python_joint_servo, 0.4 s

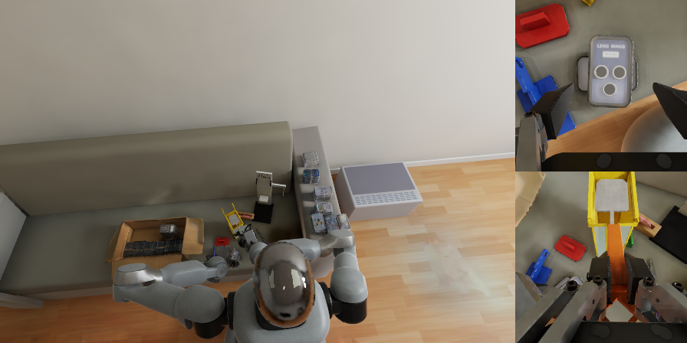R joints -18 72 -58 111 90 -20 76, 400 119 218, 61 27 -75, 40 -92 0, 14. L joints 8 -29 82 -117 -87 14 -43, 317 193 74, 37 -15 -91, -38 -92 0, 81. Camera -102 50 1534, 56 -3 -83, -9 -100 -3
right.servo_j([-0.307, 1.253, -1.013, 1.943, 1.569, -0.346, 1.331])
right.gripper.move(0.014)
left.servo_j([0.136, -0.501, 1.423, -2.050, -1.521, 0.243, -0.745])
left.gripper.move(0.081)

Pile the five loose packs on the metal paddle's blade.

right.gripper.move(0.000)
left.servo_j([0.157, -0.517, 1.400, -2.020, -1.508, 0.242, -0.731])
left.gripper.move(0.074)
